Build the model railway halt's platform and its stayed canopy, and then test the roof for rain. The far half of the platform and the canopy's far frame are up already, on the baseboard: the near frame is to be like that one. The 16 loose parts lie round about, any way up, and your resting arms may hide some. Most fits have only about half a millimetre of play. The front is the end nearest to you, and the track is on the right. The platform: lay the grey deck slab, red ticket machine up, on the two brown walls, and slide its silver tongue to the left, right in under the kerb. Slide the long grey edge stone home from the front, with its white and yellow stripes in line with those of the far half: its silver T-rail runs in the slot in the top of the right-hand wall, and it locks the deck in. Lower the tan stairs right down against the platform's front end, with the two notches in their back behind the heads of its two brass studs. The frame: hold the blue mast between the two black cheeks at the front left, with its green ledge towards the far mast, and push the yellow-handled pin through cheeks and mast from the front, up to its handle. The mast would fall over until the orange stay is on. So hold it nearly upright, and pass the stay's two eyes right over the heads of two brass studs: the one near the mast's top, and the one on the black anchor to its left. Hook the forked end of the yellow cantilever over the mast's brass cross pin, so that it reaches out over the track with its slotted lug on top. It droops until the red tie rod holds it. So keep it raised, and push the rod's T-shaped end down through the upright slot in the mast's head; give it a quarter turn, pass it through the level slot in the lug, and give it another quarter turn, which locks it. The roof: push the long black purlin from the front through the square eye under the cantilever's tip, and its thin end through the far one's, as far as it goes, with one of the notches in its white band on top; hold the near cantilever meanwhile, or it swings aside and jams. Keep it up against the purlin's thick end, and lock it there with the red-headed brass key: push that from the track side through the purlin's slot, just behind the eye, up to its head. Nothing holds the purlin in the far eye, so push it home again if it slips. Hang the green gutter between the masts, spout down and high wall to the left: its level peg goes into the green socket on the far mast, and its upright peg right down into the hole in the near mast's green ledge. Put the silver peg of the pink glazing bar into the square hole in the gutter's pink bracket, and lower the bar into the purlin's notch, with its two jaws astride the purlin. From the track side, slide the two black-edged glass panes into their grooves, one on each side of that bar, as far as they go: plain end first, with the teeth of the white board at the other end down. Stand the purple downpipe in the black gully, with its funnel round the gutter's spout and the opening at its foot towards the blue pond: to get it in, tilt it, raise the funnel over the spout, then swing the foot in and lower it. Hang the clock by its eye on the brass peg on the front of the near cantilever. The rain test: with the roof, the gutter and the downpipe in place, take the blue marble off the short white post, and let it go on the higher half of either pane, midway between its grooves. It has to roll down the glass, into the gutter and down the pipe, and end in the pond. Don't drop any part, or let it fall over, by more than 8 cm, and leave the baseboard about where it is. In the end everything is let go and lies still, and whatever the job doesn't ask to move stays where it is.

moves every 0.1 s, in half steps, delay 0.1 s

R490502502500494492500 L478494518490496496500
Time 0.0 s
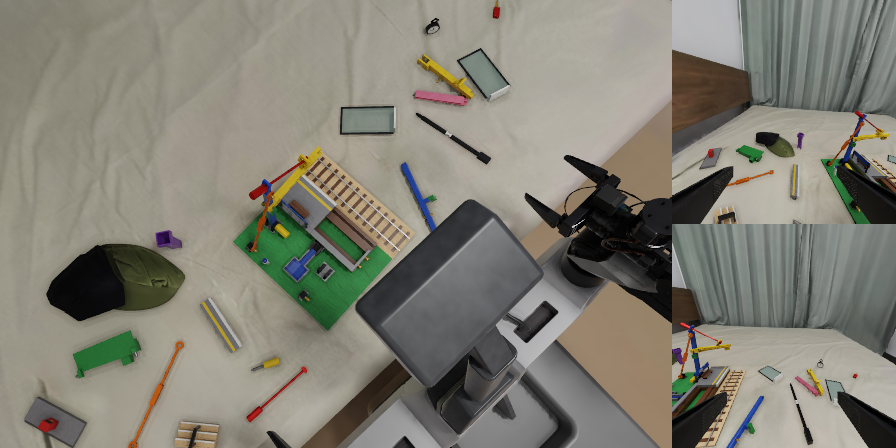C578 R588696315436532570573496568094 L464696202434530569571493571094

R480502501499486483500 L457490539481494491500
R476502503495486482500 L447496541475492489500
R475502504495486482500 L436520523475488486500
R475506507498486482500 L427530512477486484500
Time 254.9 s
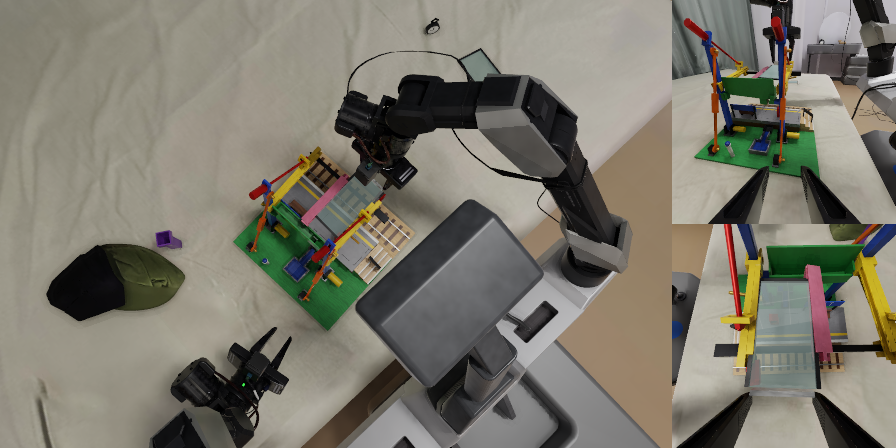C578 R516719321487599490427498569051 L473734247545554571585499447029

R488510478493496499490
R484512473493496499490
R484512473494498500490
R486514474494498500490
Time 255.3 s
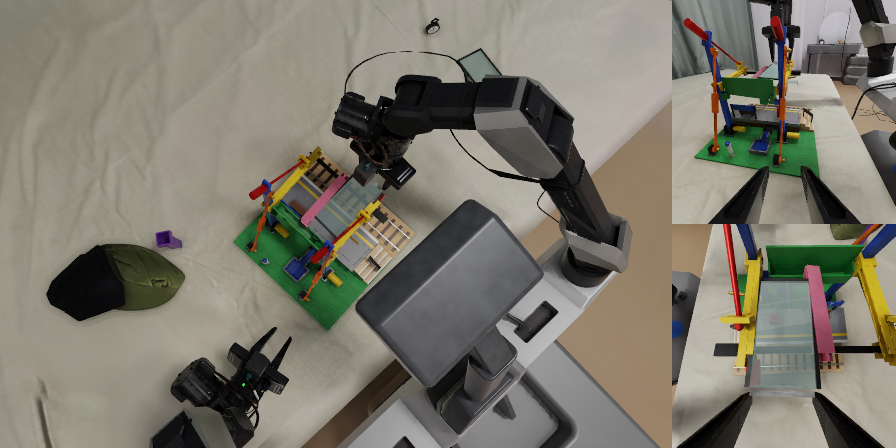C578 R515719320488599490427498568051 L473734247545554571585499447029

R485512475493496502490
R486514477493496502490
R487514475493496502490
R486514474493496502490
R486514477493498502490
R486514477493496502490
R485514475493496502490
R485514475493496502490
R486514477493496502490
R486514477493496502490
R485514475493496502490
R485514475493496502490
R490510481493496502490
R495510485493496502490
R494510486493496502490
R497508489494498500490
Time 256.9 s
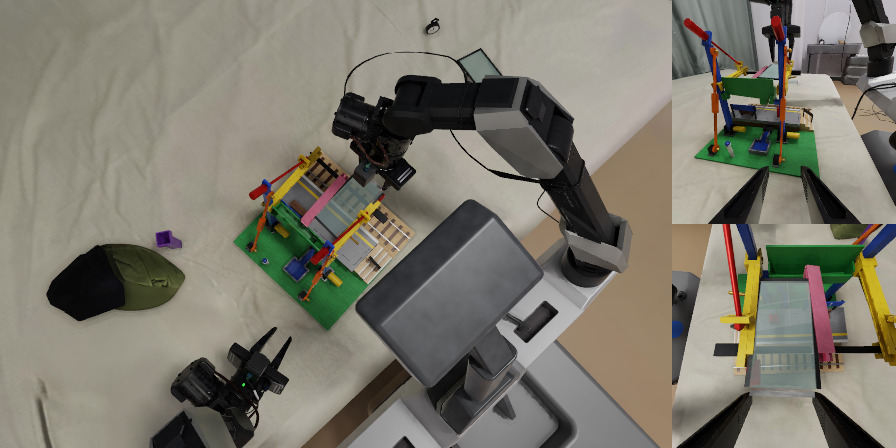C578 R515719320488599490427499568051 L473734247545554571585499447029

R501506493
R501506493
R503504497
R504502501
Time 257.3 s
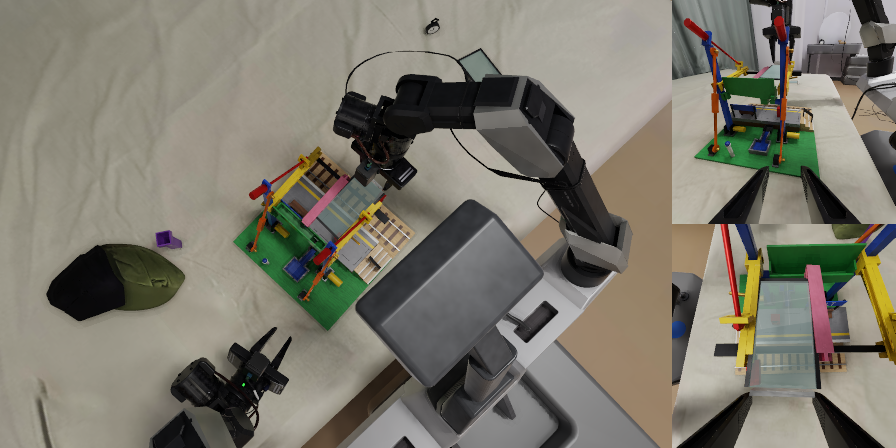C578 R516719320489599488427500568051 L473734247545554571585499447029

hold
hold
hold
hold
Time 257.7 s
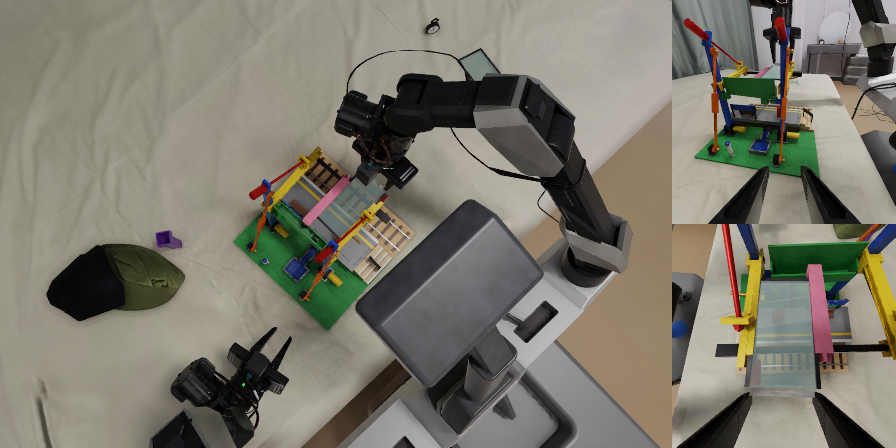C578 R517720321489599487426500568051 L473734247545554571585499447029

hold
R499500501499496499490
R497500506500494497490
R498500509500496497490
R499502507500494497490
R499502501
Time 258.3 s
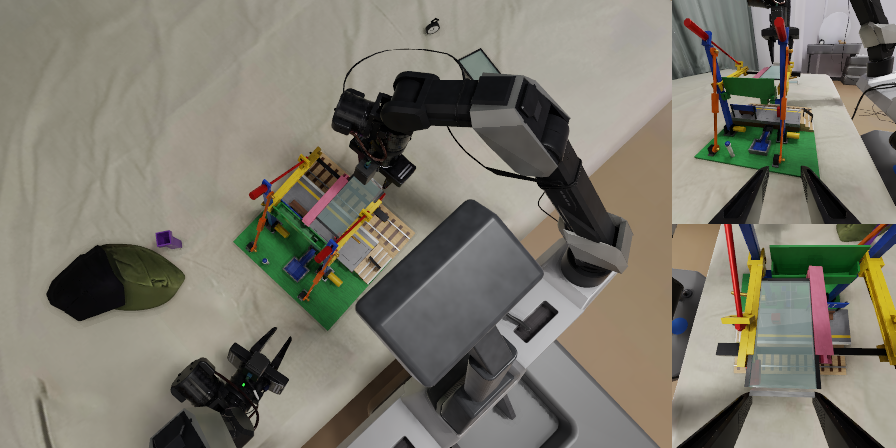C578 R515720322489599487423500564051 L473734247545554571585499447029

R500502494
R500500492
R498500490
R501500493
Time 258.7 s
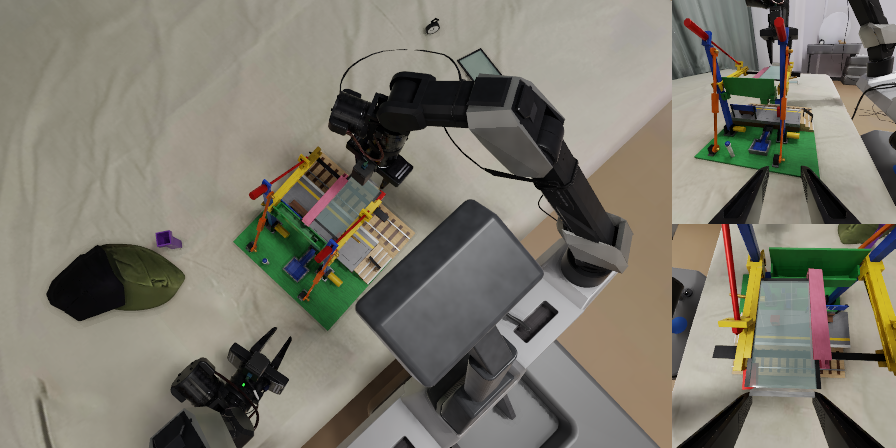C578 R514720321489598486423500564051 L473734247545554571585499447029

R504500496
R506500500
R506500500
R506500500
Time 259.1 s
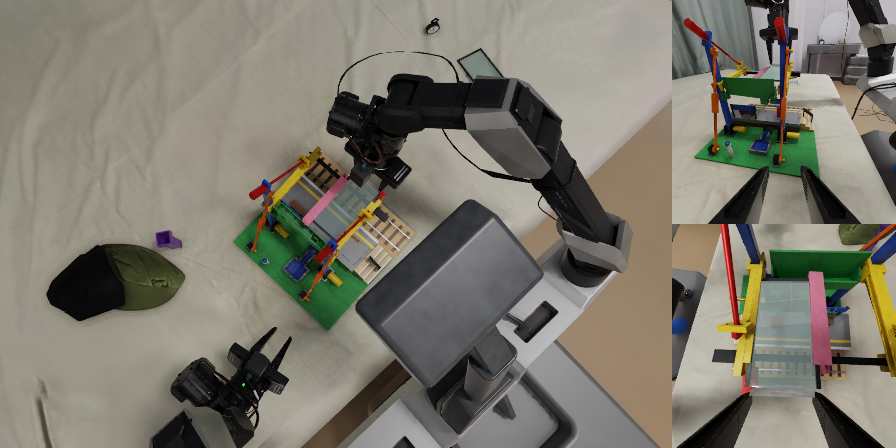C578 R513720320489598486423500564051 L473734247545554571585499447029

R506500500
R503500500
hold
R498502496
R494502492
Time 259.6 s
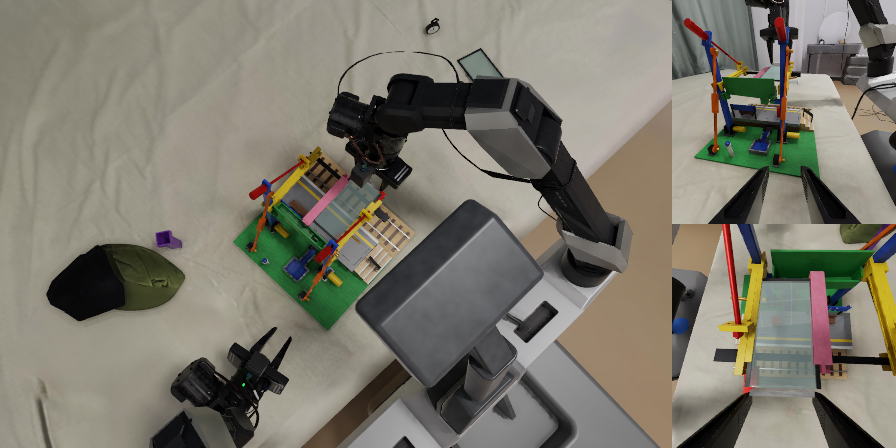C578 R514720320490599486423501564051 L473734247545554571585499447029

R493502493
R491502492
R488502489
R490502491
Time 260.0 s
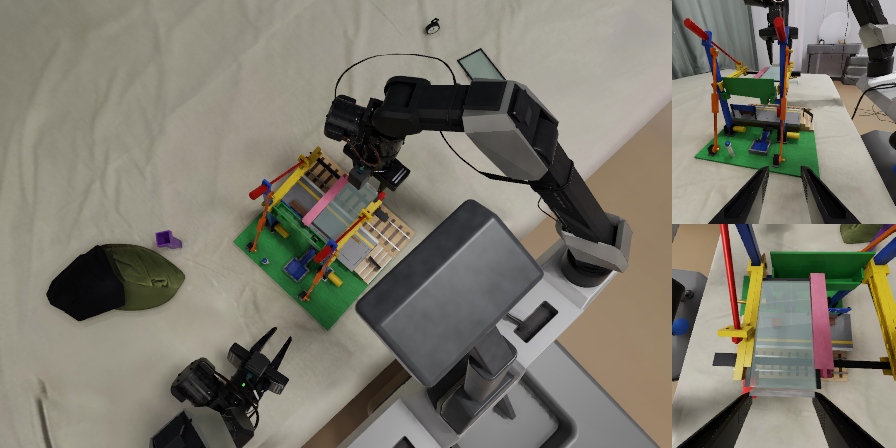C578 R512720319490599487423501564051 L473734247545554571585499447029

R494502495
hold
hold
hold
R499500499499500501514
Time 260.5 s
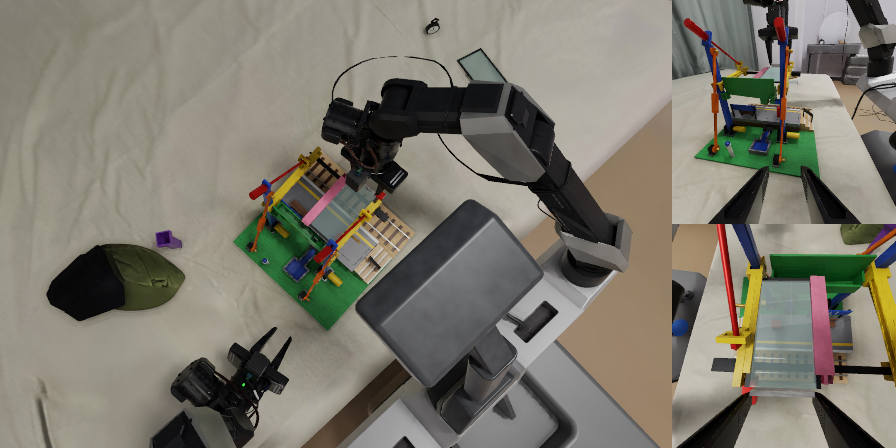C578 R512720318490599487423501564051 L473734247545554571585499447029

R499500499499500501507
hold
hold
hold
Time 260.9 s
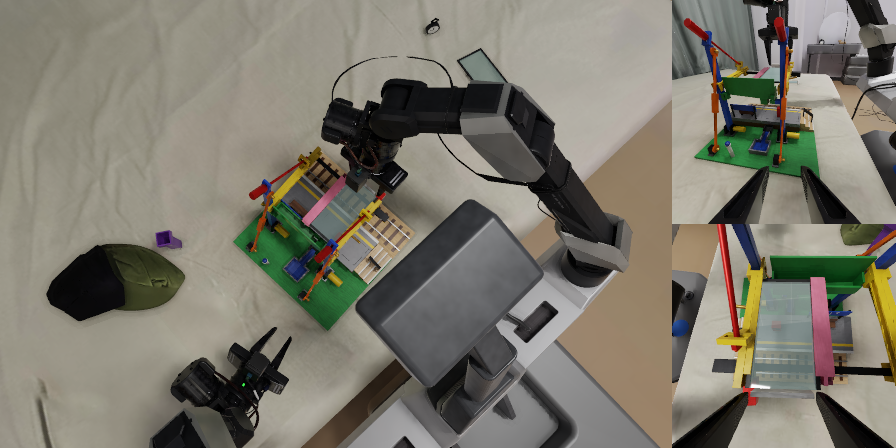C578 R512720318490599486423501564058 L473734247545554571585499447029

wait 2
R505470507
R508438512501502501500
R518452522503518497500
R526480528504532496500
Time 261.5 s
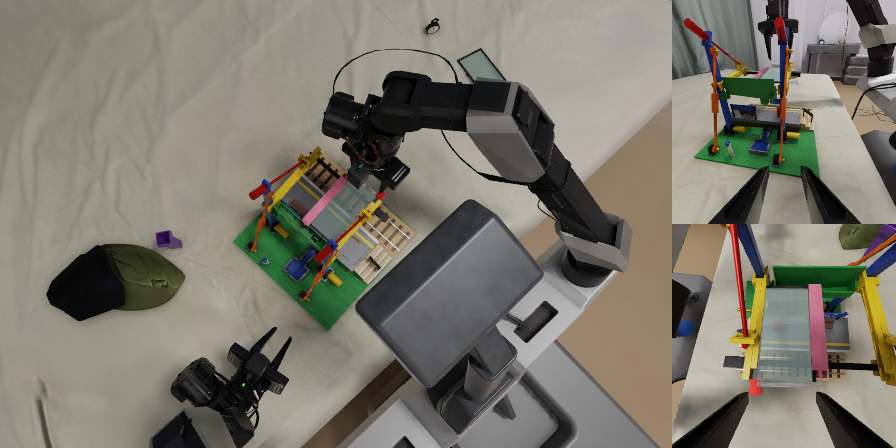C578 R512713319489598487426500567058 L473734247545554571585499447029

R536506529504536490500
R531514531504536490500
R529512531504536493500
R530510532505536494500
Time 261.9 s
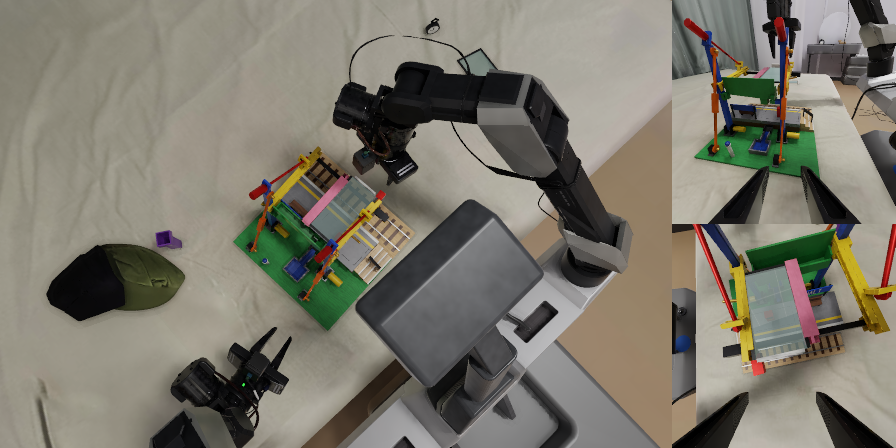C578 R519716324494599490446505584058 L473734247545554571585499447029

R530510532507536495500
R530510532507538495500
R531512531507538493500
R530512532507536493500
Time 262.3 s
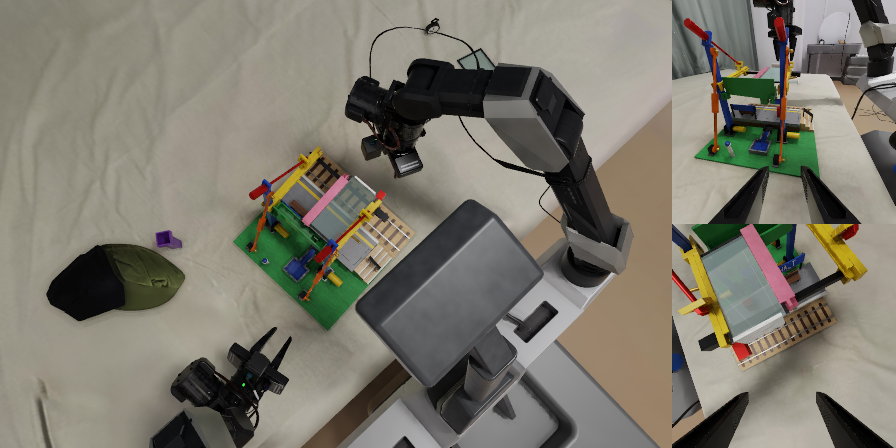C578 R525719330497600495470504595058 L473734247545554571585499447029

R529512531505536494500
R530512532507536495500
R530512532507536495500
R529512531507536495500
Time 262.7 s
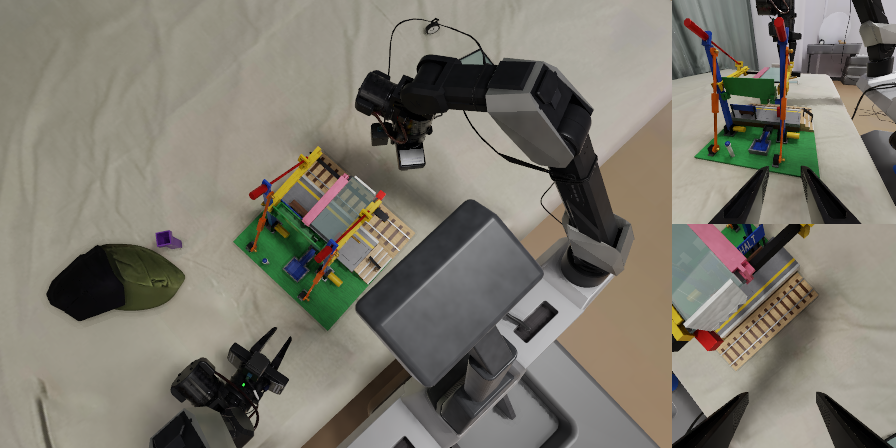C578 R530721334500600499493501600058 L473734247545554571585499447029

R530512532507538495500
R531512531507538495500
R531512531508536497494
R530512532508536497494
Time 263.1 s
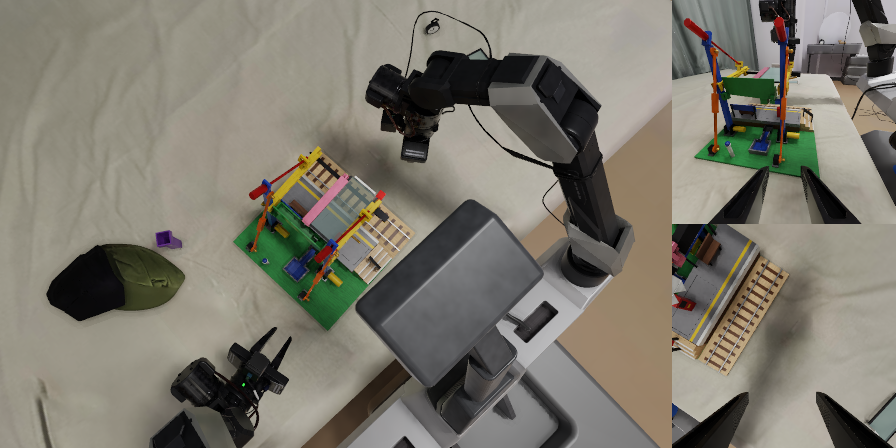C578 R537725340505600503522497597055 L473734247545554571585499447029

R531512531507536495494
R530512532510536495500
R531516531510538495500
R530518530507536495500
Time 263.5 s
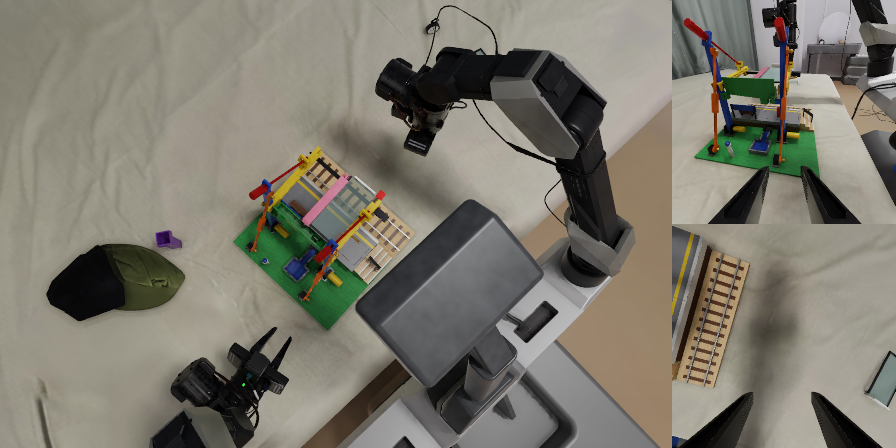C578 R542727345509599506547490588049 L473734247545554571585499447029

R531516531507536495495
R531516531510536495495
R533518529510536495495
R531518528508536497500
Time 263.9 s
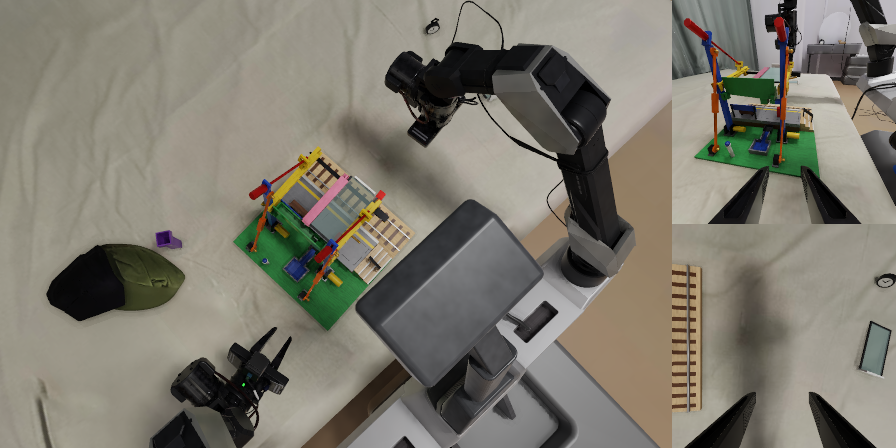C578 R548730351513599509568485572044 L473734247545554571585499447029

R531516531510536495500
R533516532510536495500
R533518529511536497495
R533518529511538497495
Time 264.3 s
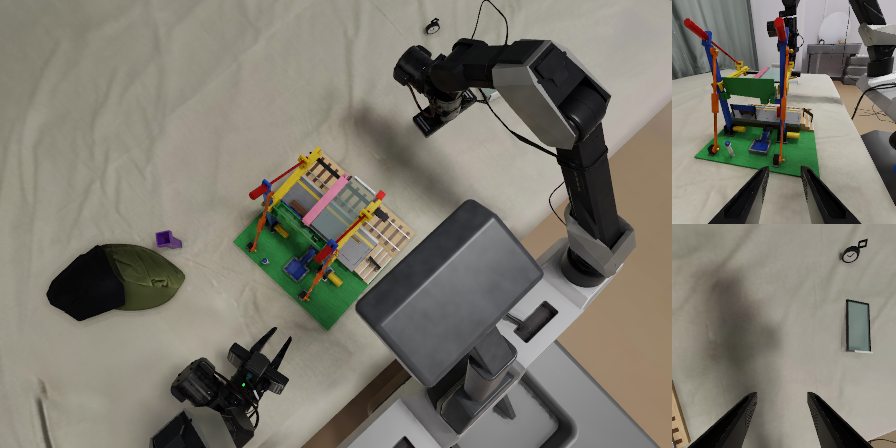C578 R554732356518598512584479551041 L473734247545554571585499447029

R533518529508536497494
R533518529511536497500
R534518531511536497500
R533518529511534497500
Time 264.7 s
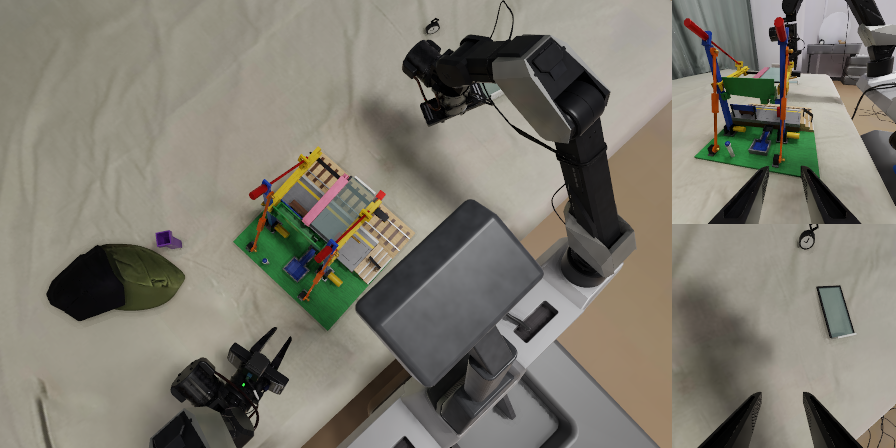C578 R560735361522597513593475526035 L473734247545554571585499447029

R533518532511536497495
R533518529511536497495
R533518529511536497495
R531516531513536498500
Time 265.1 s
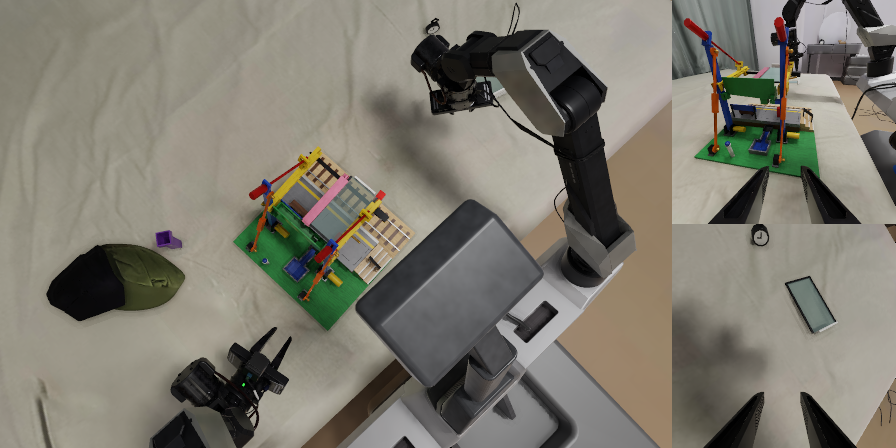C578 R566739366528595514596472499029 L473734247545554571585499447029

R531516531514536496500
R533516532514534496500
R531518531513534498500
R534518531515536498500
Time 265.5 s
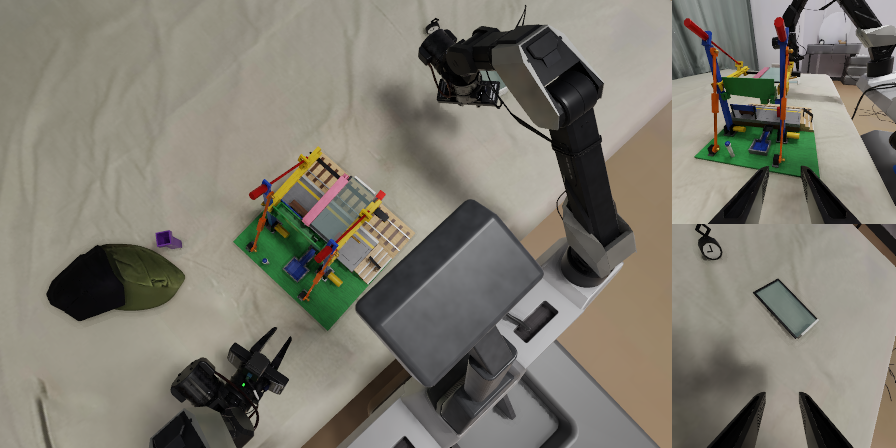C578 R572741371533593515592472473028 L473734247545554571585499447029

R533518532515536498500
R533518529514534496500
R533518529514534496500
R533518529514534496500
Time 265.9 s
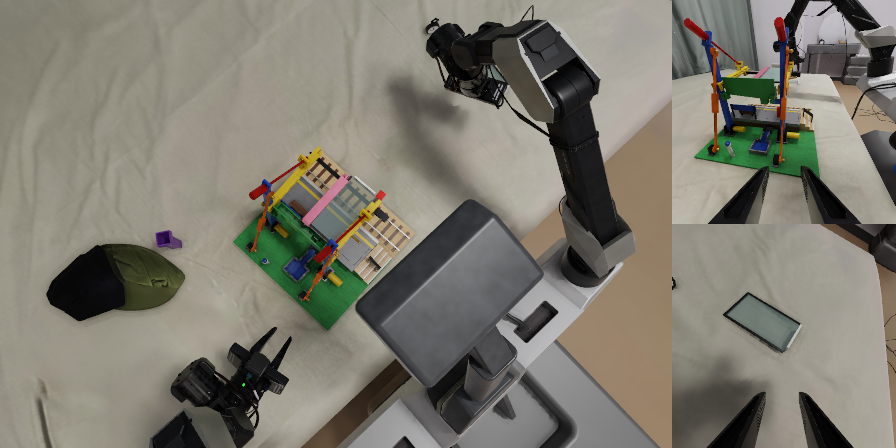C578 R578744376538591516581475448028 L473734247545554571585499447029

R534518531514534496500
R537518528514534496500
R535516524514532496500
R528514520511526497500
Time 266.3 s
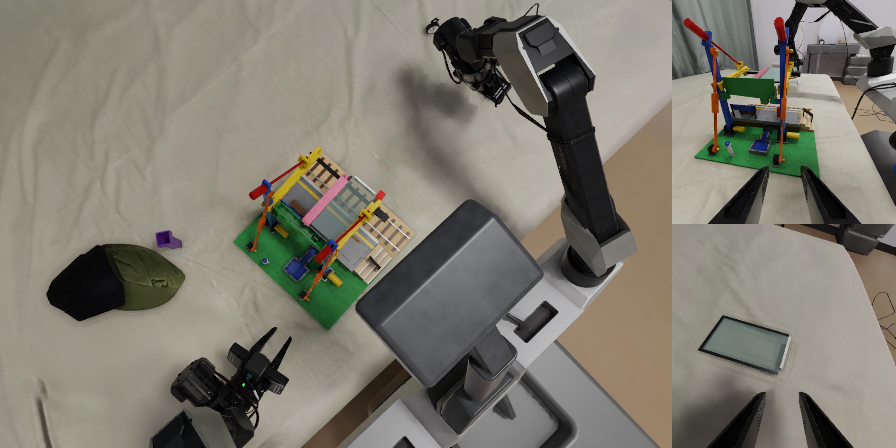C578 R584747382543589516566481427028 L473734247545554571585499447029

R522512517508520497500
R515508511504512498500
R516506506503510497500
R515504508505512497500
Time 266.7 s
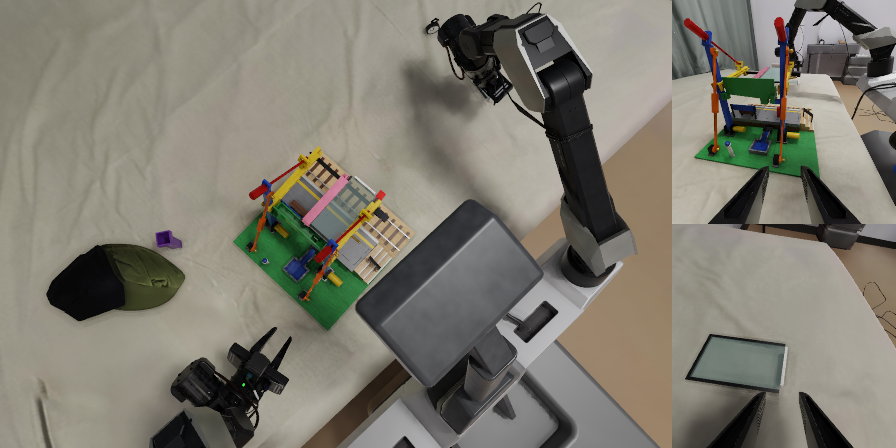C578 R586749385545588516558485420028 L473734247545554571585499447029

R516506509505512497500
R517506508504512498500
R517506508504514498500
R513504506503510497500
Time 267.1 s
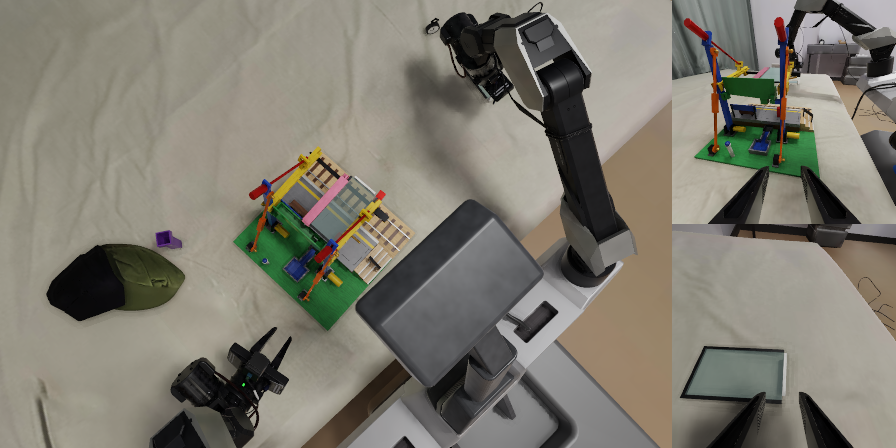C578 R588750387546587516551489414028 L473734247545554571585499447029

R510504501
R507502498
R507500498
R505500497
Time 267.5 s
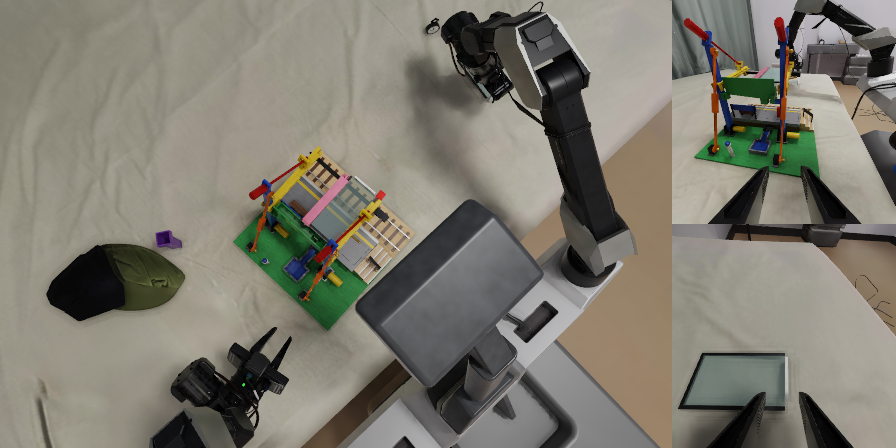C578 R589750387547587516549489414028 L473734247545554571585499447029

R507500495
R504500498
hold
hold
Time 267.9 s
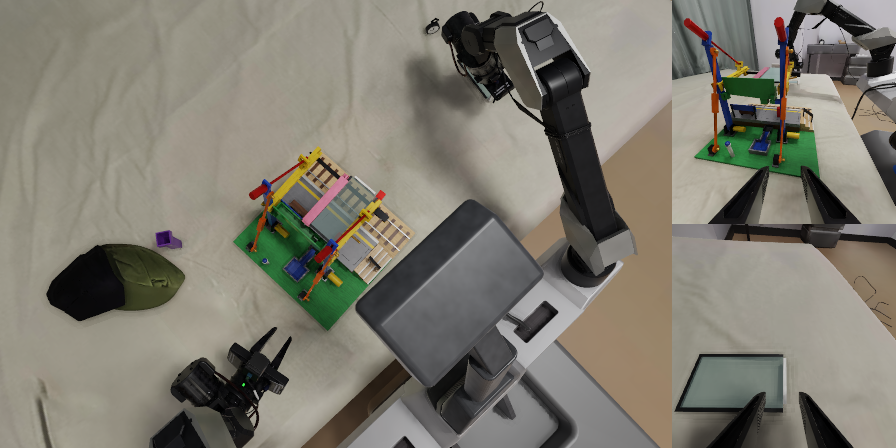C578 R589750387548587515549488414028 L473734247545554571585499447029

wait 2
R508516500
R514528502
R517534505
R513530506
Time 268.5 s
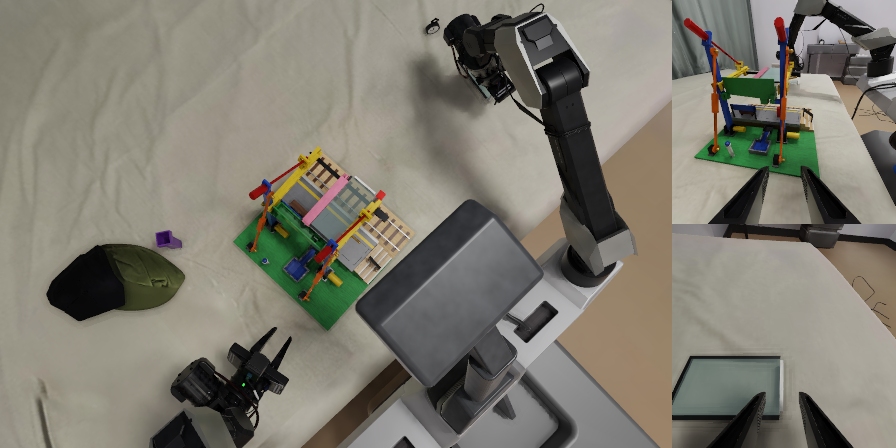C578 R592754387549586514548487414028 L473734247545554571585499447029

R506520505
R505516507
R503514508
R505516507
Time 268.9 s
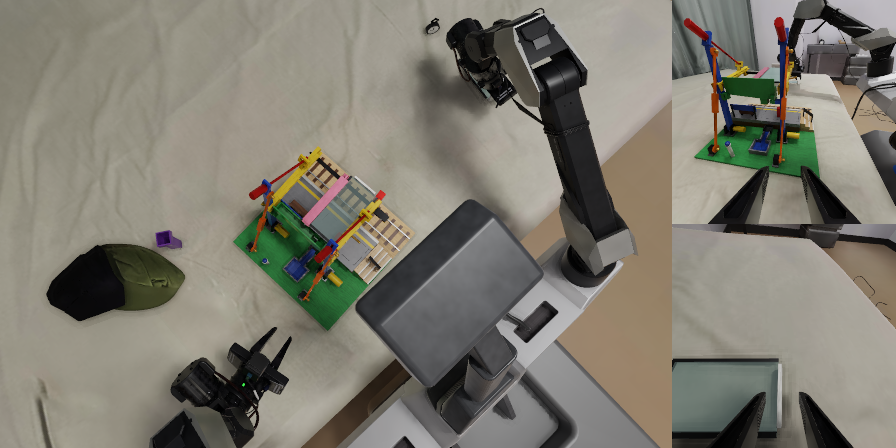C578 R593757387549586514548487413028 L473734247545554571585499447029

R505516507
R505516507
R505512507
R502508504
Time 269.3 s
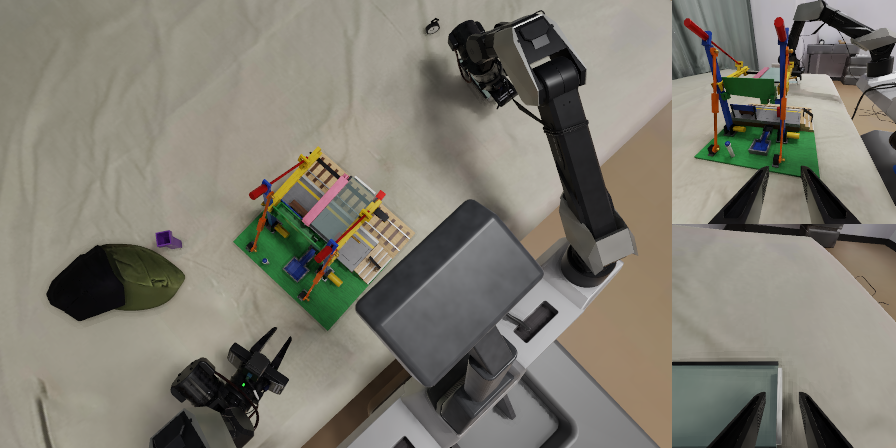C578 R595759388549586514548486413028 L473734247545554571585499447029

R499504504
R496502504
R495502506
R495502506
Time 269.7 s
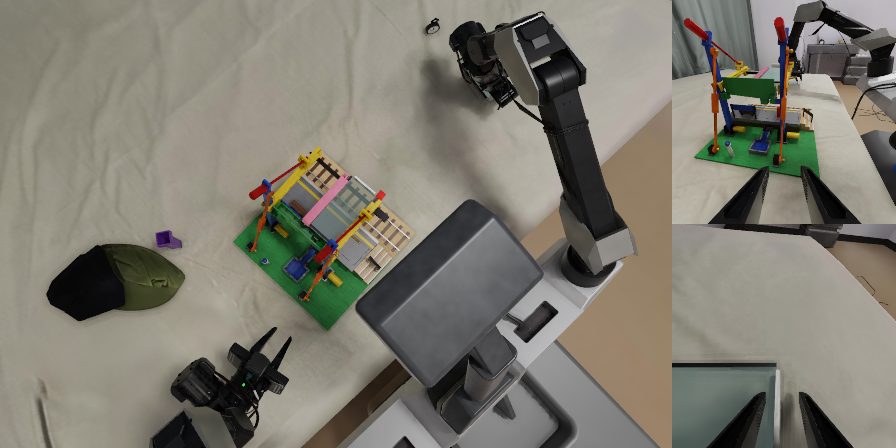C578 R595759388549586514548487413028 L473734247545554571585499447029

R496502504
hold
hold
hold
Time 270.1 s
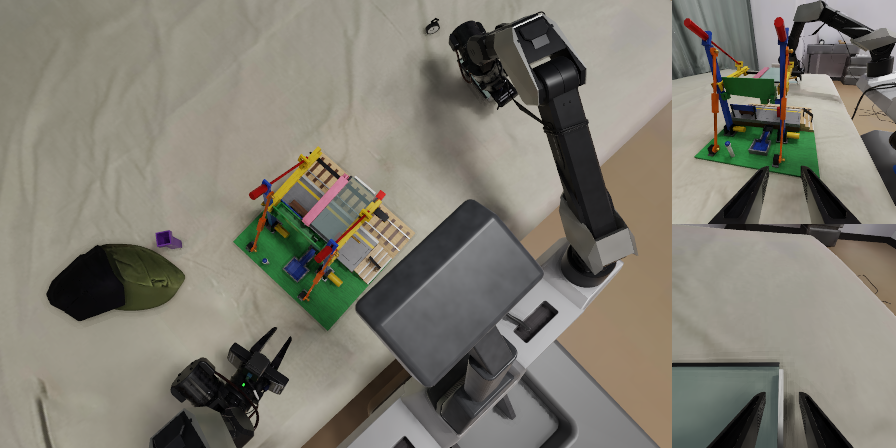C578 R595760388549586515548487413028 L473734247545554571585499447029

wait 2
R500502500
R500502500500500500472
R500502500500500500472
R500500500500500500487
hold
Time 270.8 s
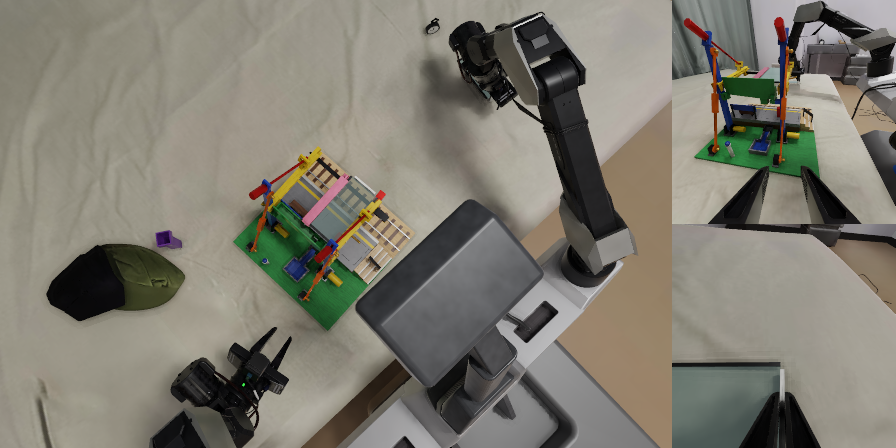C578 R595760388548586515549488413004 L473734247545554571585499447029

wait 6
R494466497500496500498
R491430495500492500498
R470424489503480500498
R448434486504468501498
